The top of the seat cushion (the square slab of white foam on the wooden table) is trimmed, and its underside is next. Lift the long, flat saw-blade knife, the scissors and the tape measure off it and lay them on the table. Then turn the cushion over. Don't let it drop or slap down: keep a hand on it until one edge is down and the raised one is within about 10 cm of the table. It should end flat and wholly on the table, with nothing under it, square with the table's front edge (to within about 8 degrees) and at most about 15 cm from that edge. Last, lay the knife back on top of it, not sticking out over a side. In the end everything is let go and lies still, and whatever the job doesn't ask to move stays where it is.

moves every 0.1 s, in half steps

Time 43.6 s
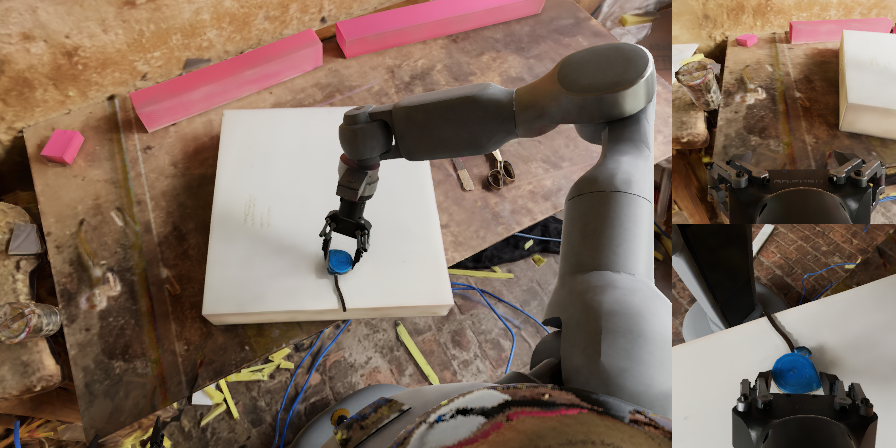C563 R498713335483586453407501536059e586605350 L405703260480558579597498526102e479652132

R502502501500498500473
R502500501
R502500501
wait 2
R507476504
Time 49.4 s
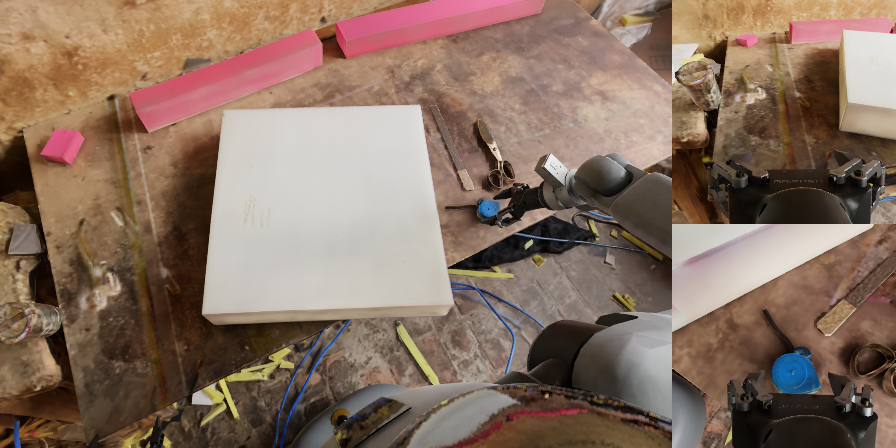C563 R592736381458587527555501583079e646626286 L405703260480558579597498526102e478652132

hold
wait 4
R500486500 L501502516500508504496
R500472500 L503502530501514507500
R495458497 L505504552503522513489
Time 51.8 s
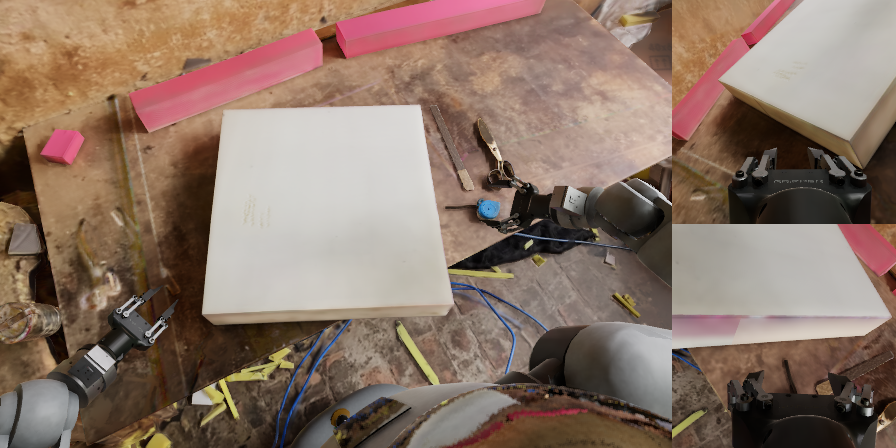C563 R579710371448571548526459588077e648626256 L412707321530556577564548440037e404659173

R476494477514486498481 L501510570503530517490
R474498476514486498471 L499510569501528516486
R475498479516488499481 L499508569500528518491
R475502474515488501473 L498508571500530518487
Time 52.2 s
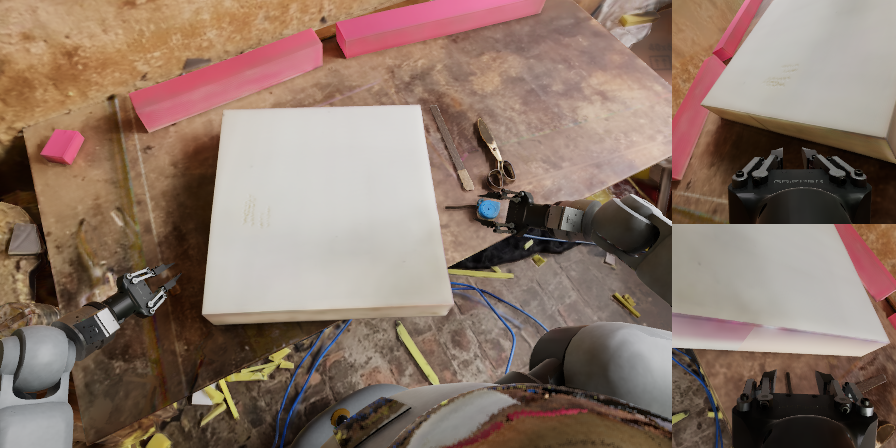C563 R574709367444565551517449584045e647626252 L413708335539560570542555428022e401665192

R473502473514488498482e498490486 L500508572501530516491
R474506476514488498474e500490491 L497508564502526514487
R476506477512488499482 L498508553501520512492
R485508481507492499488 L496508543499516511495
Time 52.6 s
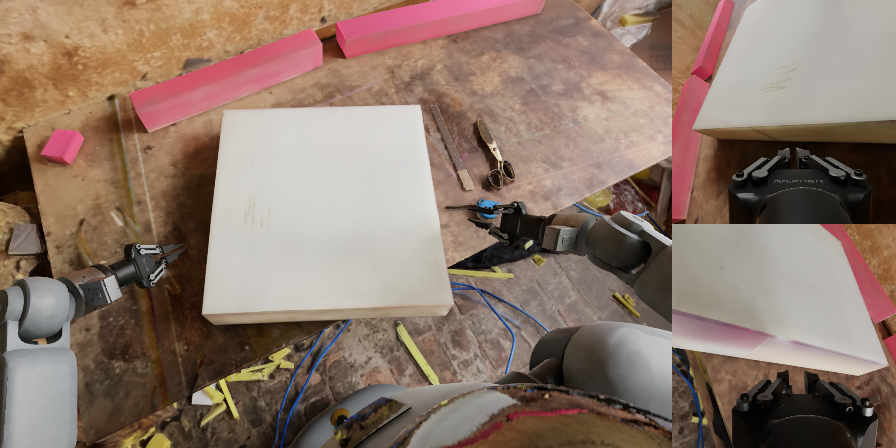C563 R570709363440561553510441580018e647625249 L414709347545564563523560423009e400667210

R490504488 L497506523499510506500
R491502491504496500484 L497504519500508504492
R491502491504496500485 L499508520500510504492
R491504491504496500492 L502502523500510504500
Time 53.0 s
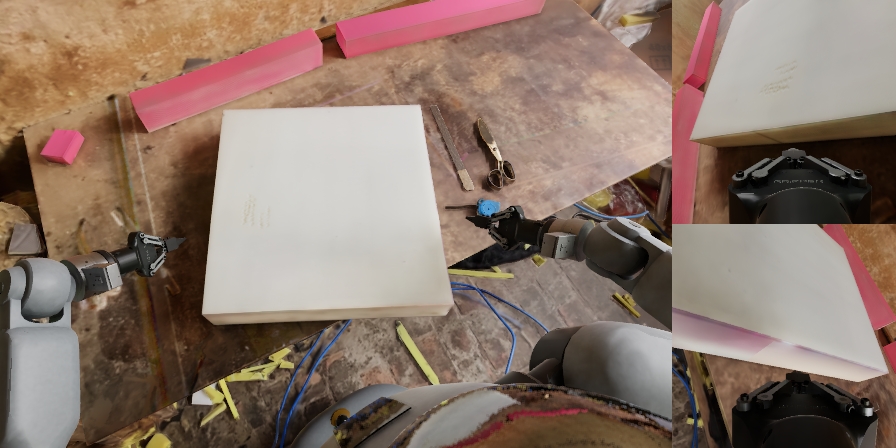C563 R568710362439559553508438578000e647625248 L414710351547565560515561422000e400666217

R490502493 L498504517500506504500
R492502494503498499500 L497504514500504504500
R492500494504496500500 L501504512498506504500
R494502495 L503502513499506502500
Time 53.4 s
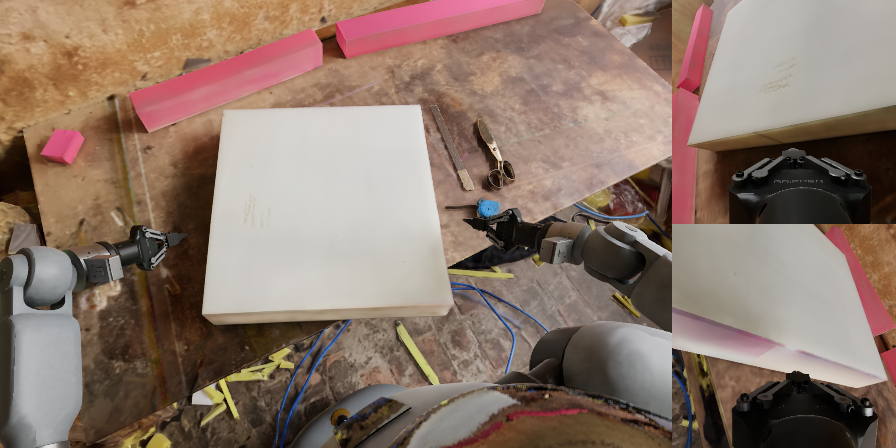C563 R567710360438558553506436577000e647625248 L414710354548566558510561421000e400666222

R496502496503498499500 L500502513501506503500
R496502498 L499504511
R496502498 L499502506
hold
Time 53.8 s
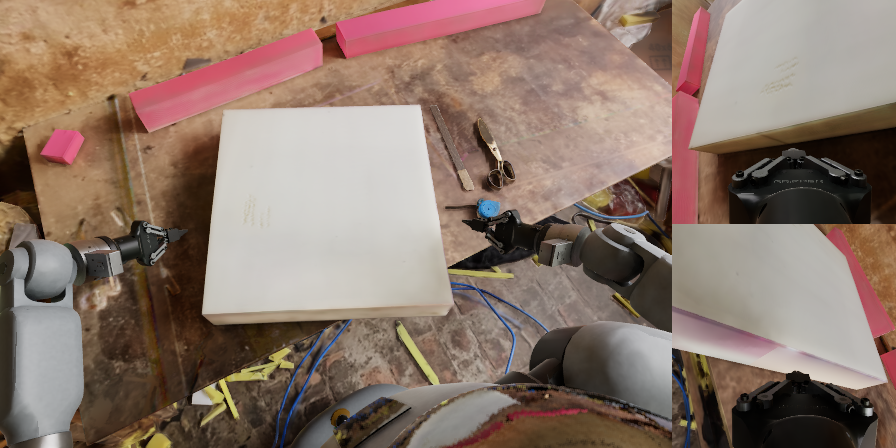C563 R566710360438557553506436576000e647625248 L414710356548566557508562422000e401665225

hold
hold
R496512503 L503514504
R495524506 L505526507
R494542513 L509542513
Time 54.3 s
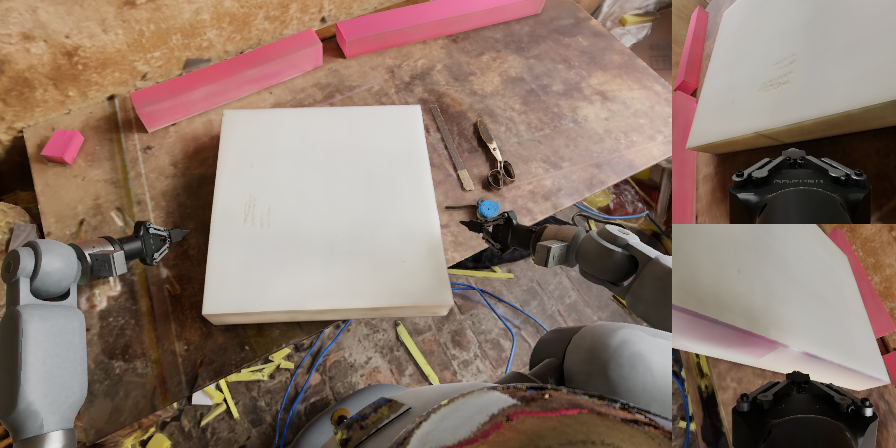C563 R565713361438557553506435576000e647627250 L415713357548567557507562422000e402666226

R493552519 L510554516
R493558519 L513560515
R493558519 L510560516
R487558518e502514559 L514558516
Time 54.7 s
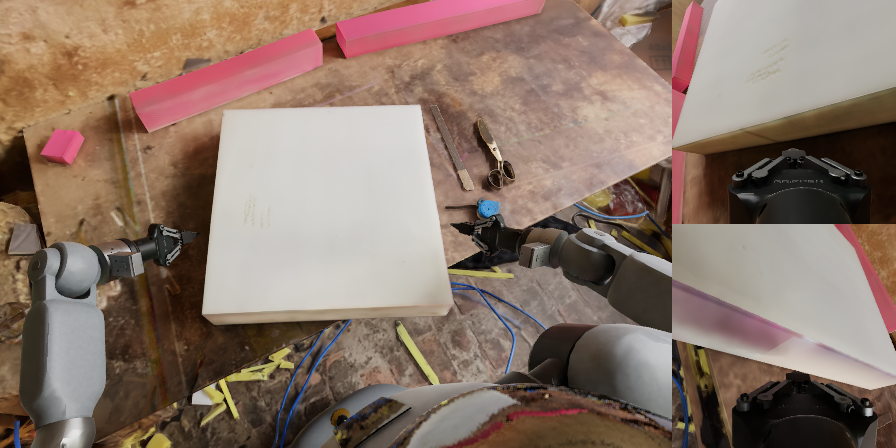C563 R562725365438557554506435576000e647632260 L417725362548567557507562422000e406669230

R482556518e501514561 L519556516
R469544509 L535542511
R459530506 L544530506
R454512502 L546514503
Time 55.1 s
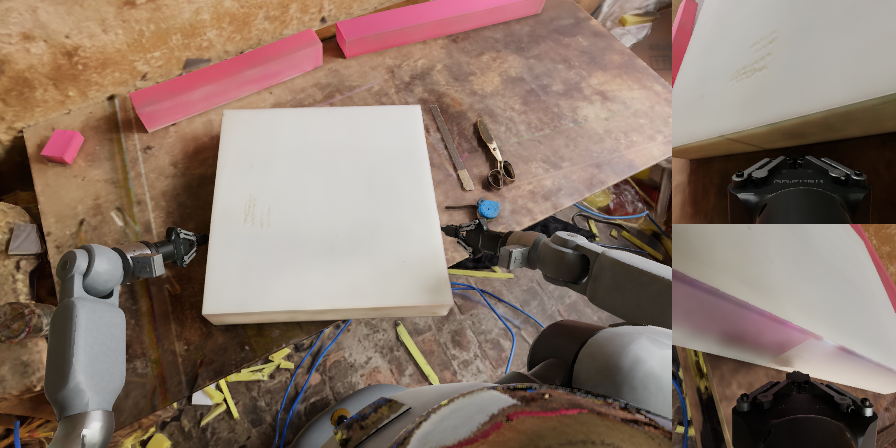C563 R557731367438558554506436576000e647634268 L423732363548567557508561421000e408672232

R458502499 L543502504
R465498498 L538496501
R459492493e498500521 L544496502
R454460488500490504500e504480518 L535468484502502496500
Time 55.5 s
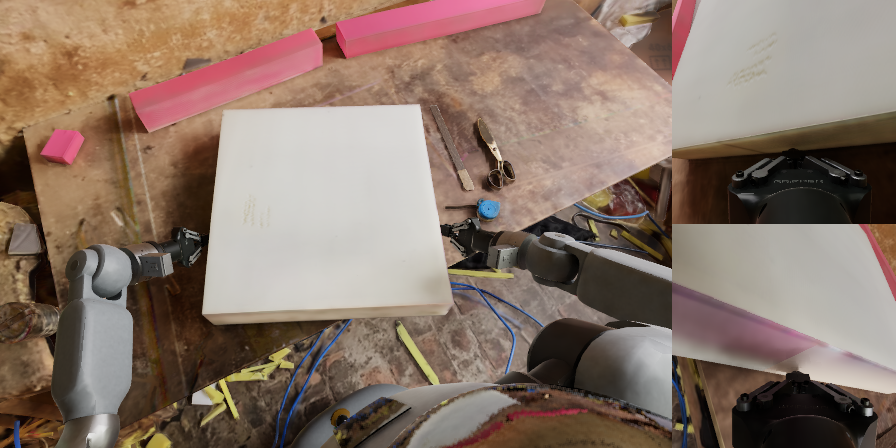C563 R555733368441559554506436576000e646635271 L424732362545569557509560421000e409673229

R450430484500484504500 L527440464503498495500
R445398486504482506500 L520406452508498493500
R443384489503482508500 L521390450511498492500e471486425
R440378486503480508500 L517386444509496491500
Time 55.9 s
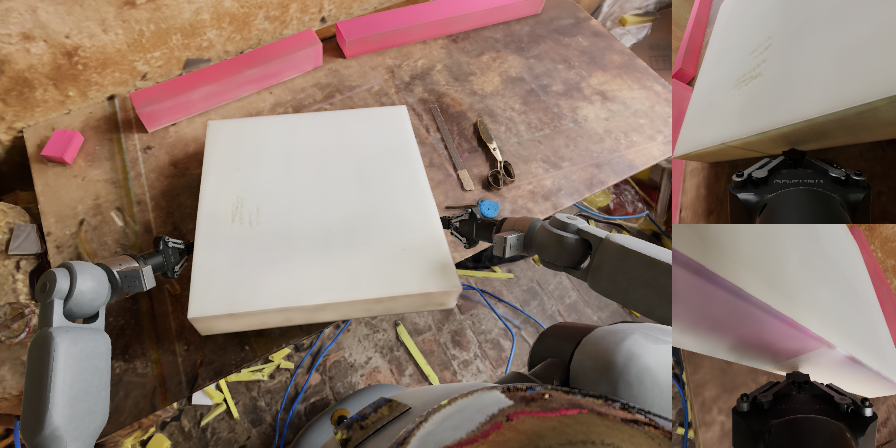C563 R550718366437561548499437577000e648629269 L420717352542567561517561422000e404671216

R439374487503480508500e504472491 L518386437509496491500
R444394487503482508500e504476497 L522404448509500491500
R449418486504484506500 L527426460508502493500
R453430483502486505500 L529438465508500493500
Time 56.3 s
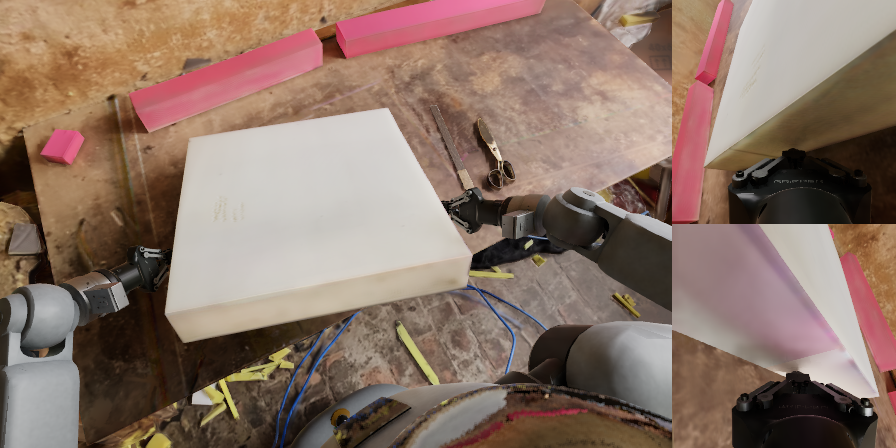C563 R545703366433560544493436577000e648626268 L417702341541563566523563426000e400666202

R453428483502486505500 L527438464507500495500
R446410482504482506500 L523416449508498493500
R439392478504480506500 L520398434509496491500
R435382478504478506500 L517392430507496495500e495462421
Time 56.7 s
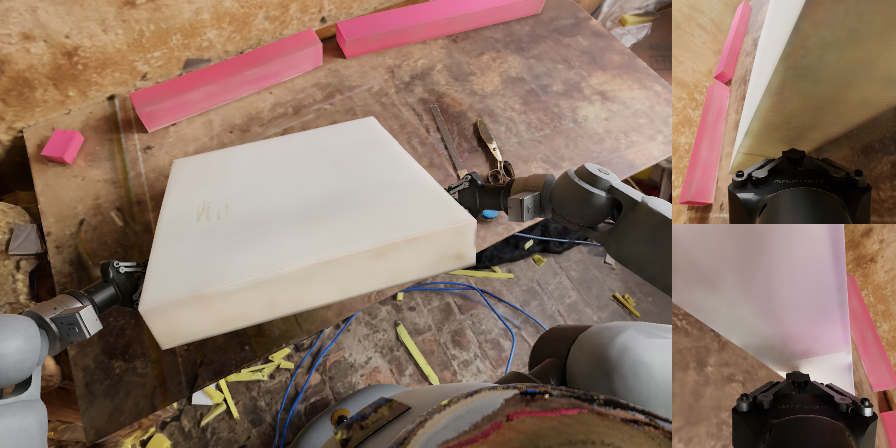C563 R540688365429560538487437576000e648626268 L414687330538560571530564429000e397659188

R435384478504478506500e500494531 L519396431506494496500e497458425
R437388479502478505500e499492538 L522396435504494496500
R438396476502478505500 L522400437504494497500
R442398478502480505500 L524406443504496500500
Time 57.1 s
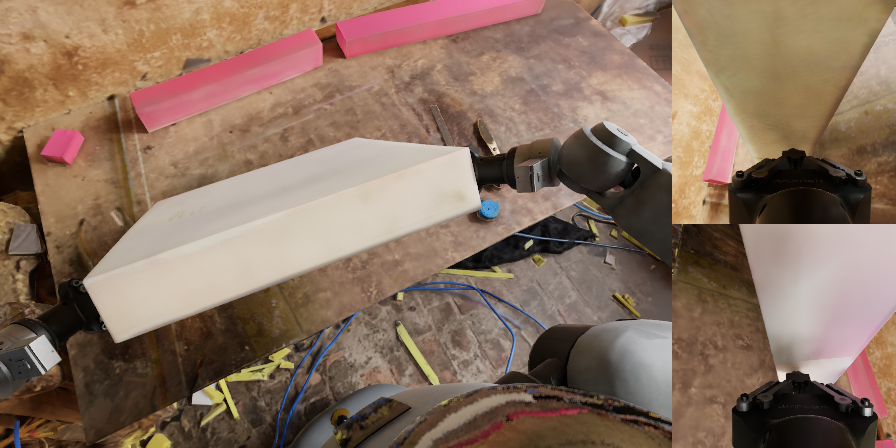C563 R533669364425559530480437575000e648626274 L411668317531559575538565433000e397649174

R445404475503482504500 L527412446503498499500
R452412476503484504500 L529422456504500497500
R454420475502484505500 L527430464504500497500
R461440476502486505500 L531448473
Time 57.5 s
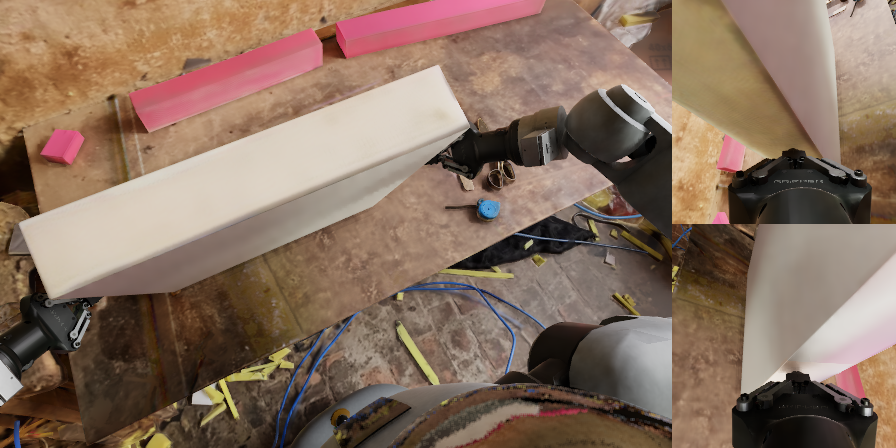C563 R528655363423559526476436573000e647625281 L409654309526559577541565436000e397644168

R469454478500490504500 L533460483503504499500
R474468476486492497500 L534472490488506492500
R477472475473492491500 L537476494475508483500
R473474473468490488500 L529482496470506480500
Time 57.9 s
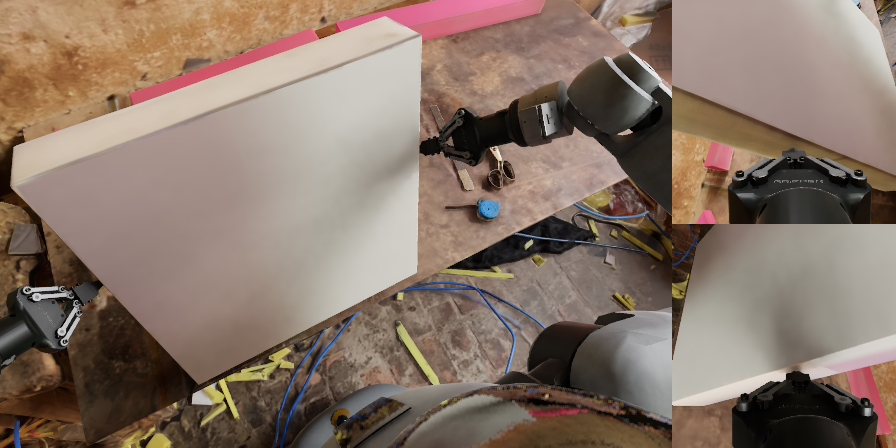C563 R528651364428566519473447580000e645623290 L411650307530566569545554429000e392633171

R471476472467490490500 L524490496470506480500e462464562
R472478475465490489500 L527490496468506479500e468532596
R478480478465492489500 L529484505469506478500
R477482479479492496500 L530482508485506486500
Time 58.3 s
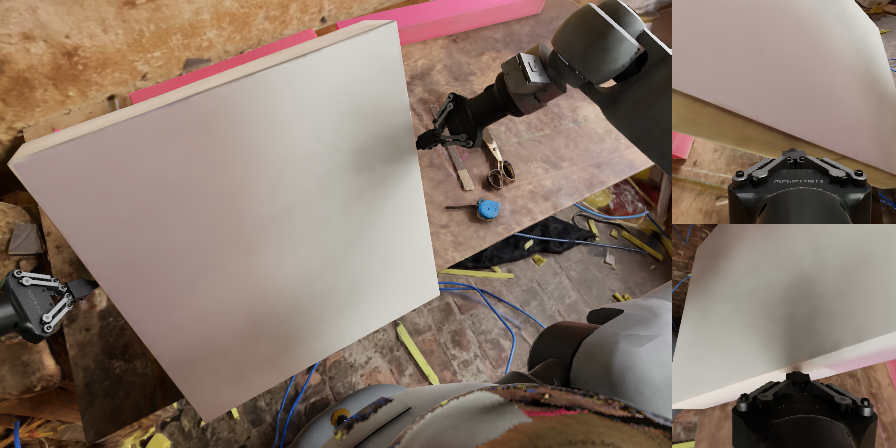C563 R527650363434575503468468589000e641617303 L410650306537576554551532420000e386631185

R478484478492492503500 L528486507498506490500
R480488472496492503500 L530492502503508495500
R480488472498492504500 L533494501503508495500
R479488474498492504500 L534494499501508494500
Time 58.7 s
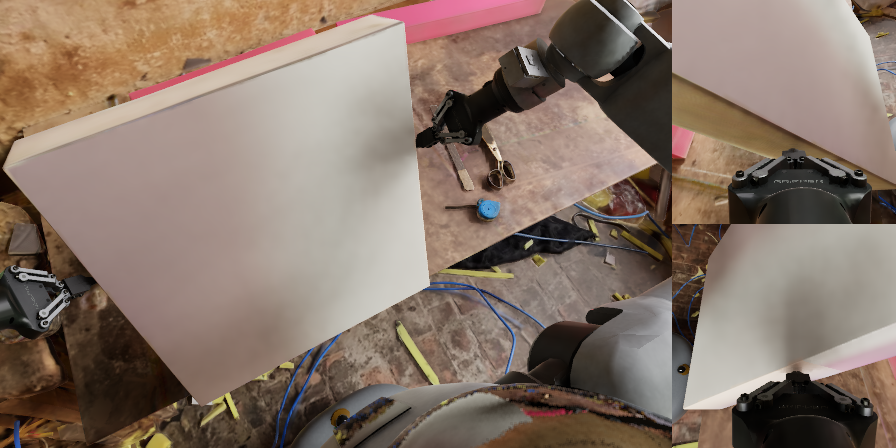C563 R527649363434575502468470590000e640616305 L410649307537576553551531420000e386632186

R479488474498492504500 L534492499501508494500
R479488474498492504500 L534492499503508495500
R479488474498492504500 L533492501503508495500e499496502
R479490474498492504500 L533492501502508496500
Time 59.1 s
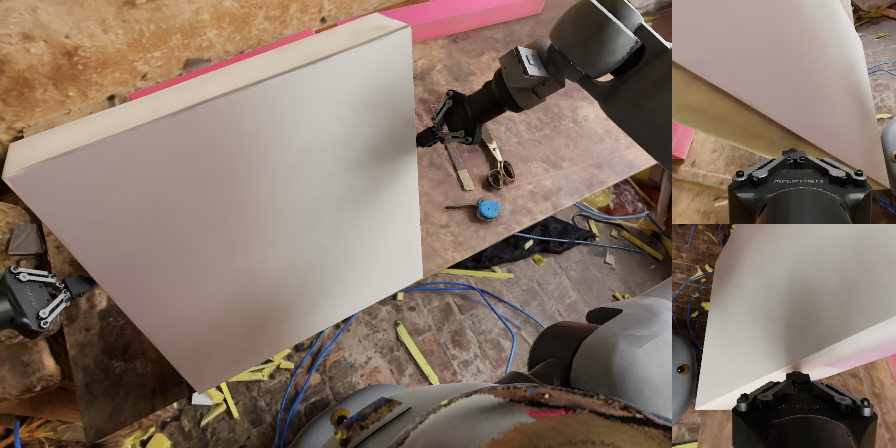C563 R527649363434575502468470590000e640616305 L410649307538576553551531420000e386631186

R479490474498492504500 L534492499500508496500
R480490472498492504500 L534494499501506494500
R480490472498492504500 L533494501503506495500
R480490472498492504500 L533494501503508495500
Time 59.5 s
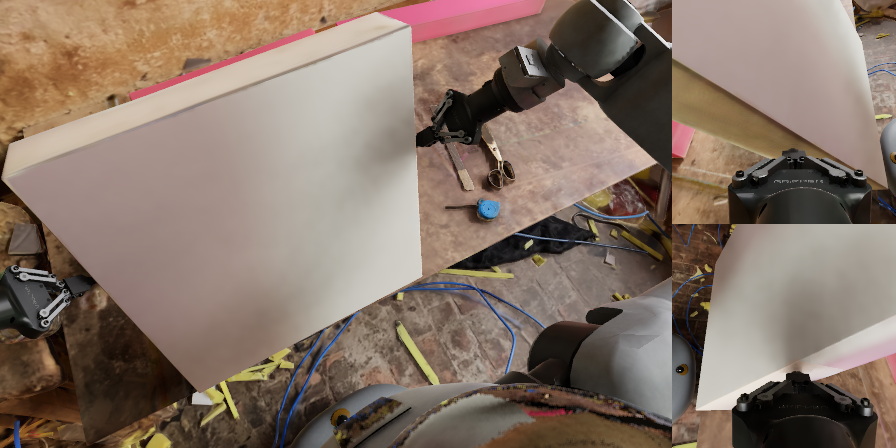C563 R527649363434575502468469590000e640616305 L410650307537576553552531420000e386631186

R480490472498492504500 L534490499502508496500
R480490472498492504500 L535492497502508496500
R480490472496492503500 L534492499502508496500
R480490472496492503500 L534494499502508496500
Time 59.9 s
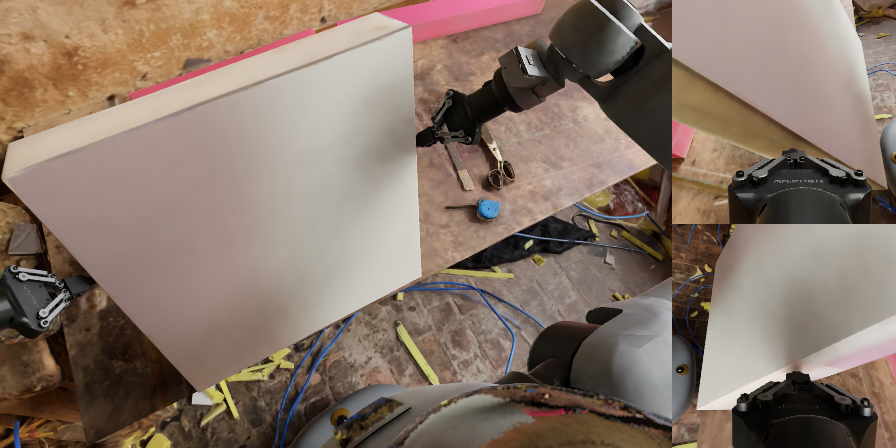C563 R527649363434575502468470590000e640616305 L410649307537576553552531420000e386631186

R480490472498492504500 L534494499502508496500
R482490473498492504500 L534492499502508496500
R482490473498490504500 L534492499502508496500
R477502479498490504500 L530506506502508496500
R472514488498492504500 L529518514503508495500
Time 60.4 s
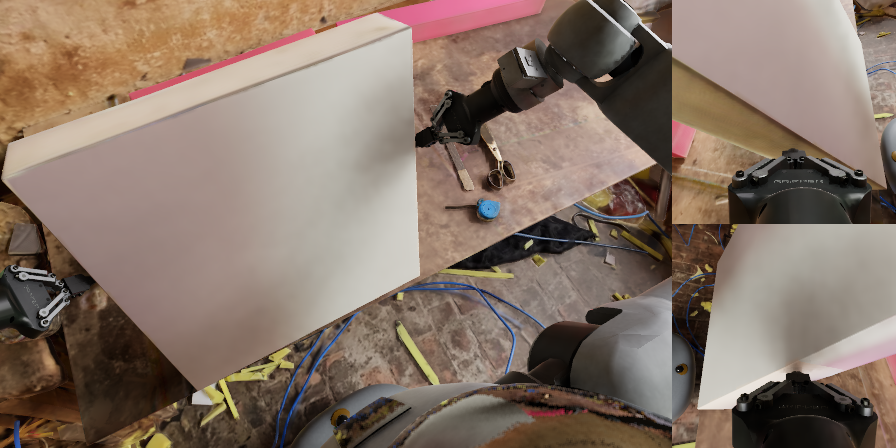C563 R526650364434575502468469590000e640616306 L409650307537576554551532420000e386631187

R464526504496492503500 L522532531501508494500
R459532515496492503500 L516536544501508494500e492504534
R453524523496492503500 L512526555501508494500e490498546
R448516523496490503500 L511524555498508495500
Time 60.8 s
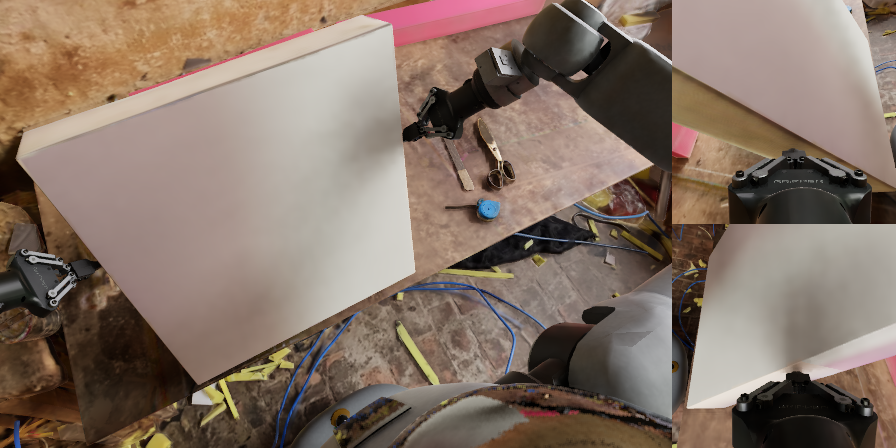C563 R522657374435576503468469590000e637613312 L405656317537575555551532421000e385632192

R445512524496490504500 L507524557500508496500
R445512524496492504500 L510524556500510496500
R445514524499492506500 L512524555504510497500e495500547
R445516526501490507500 L513526558505508498500e496494538
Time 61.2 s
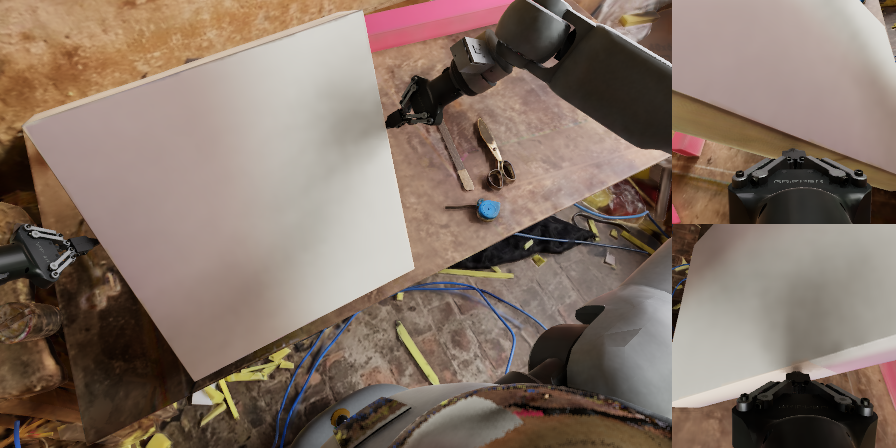C563 R516661385434575504468467589000e631610320 L399661328535575556551535421000e384634202

R445518524503490508500 L514528556508508502500
R445520524504492506500 L515528559511510505500
R446522522505492507500 L518528558513510506500
R444524523507492508500 L520530559515510505500
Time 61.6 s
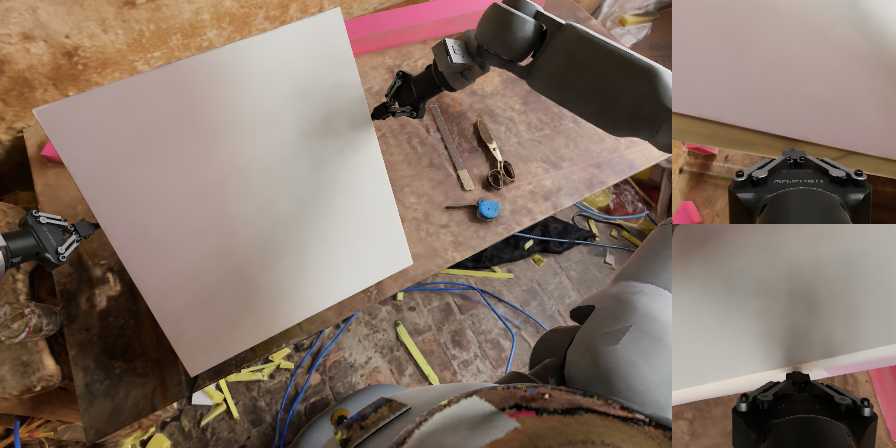C563 R511668395432573508469462587000e625609326 L393667339530573561547544424000e384635207

R445528521509492509500 L522532558517510506500
R445530520509490509500 L523534556516510508500
R446532518509490509500 L526536555516510508500
R447536516507492508500 L528538556516510508500
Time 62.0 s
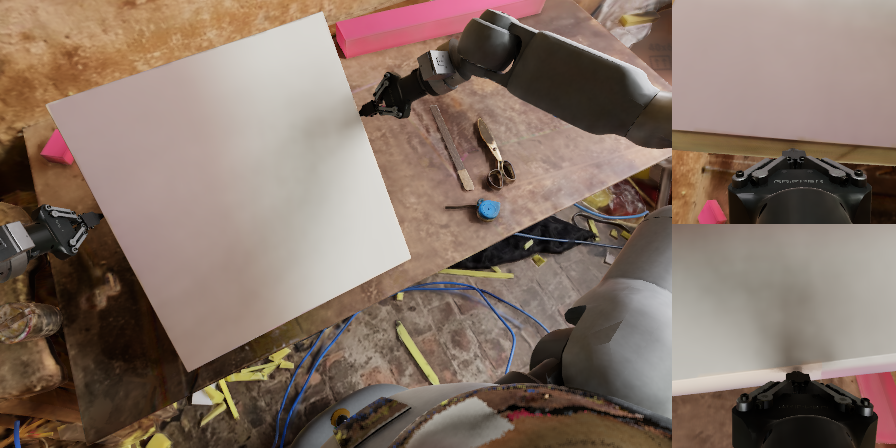C563 R506676405430570514470454584000e620610331 L388676348523570568542556428000e385639209

R449538512506492510500 L529542553514510507500
R447540512507490508500 L532544552515510505500
R449546508505490507500 L534548548513510504500
R449548504505492507500 L536550545512510504500
